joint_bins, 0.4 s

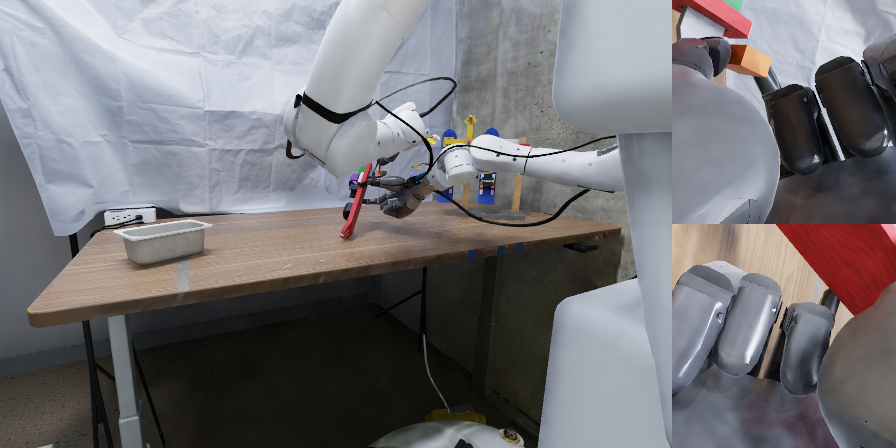R joints -53 -13 -26 -104 39 -31 -30, 582 37 108, 36 92 -11, -51 30 81, 49, tips -75 -136 221, -75 -198 222, -31 -144 124, -10 -148 122, 4 -150 111. L joints 35 29 55 -111 118 9 -25, 592 -21 210, 82 25 -52, 57 -52 64, 17, tips -48 147 223, -47 175 225, -23 143 133, -3 147 129, 11 154 117. Camera -321 512 228, 90 -39 -20, -40 -92 0

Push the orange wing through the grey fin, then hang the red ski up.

128 128 128 128 128 128 128 10 128 128 128 128 128 128 128 128 128 128 128 128 128 128 128 128 125 129 133 129 130 131 0 128 128 128 128 128 128 128 128 128 128 128 128 128 128 128
